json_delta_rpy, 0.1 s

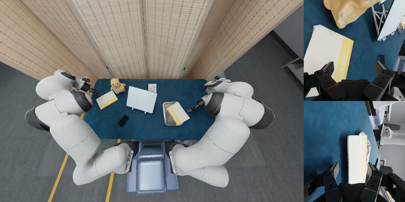R 378 -377 53, -44 78 -45, -22 39 89, 60. L 515 517 128, -19 -66 -73, -48 -59 65, 85. Camera 140 -15 884, 38 2 -93, 2 -100 -1

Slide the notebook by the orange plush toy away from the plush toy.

{"left": {"position": {"x": 7.3, "y": 2.0, "z": -3.3}, "rotation": {"roll": 0.1, "pitch": 0.8, "yaw": 5.0}}}
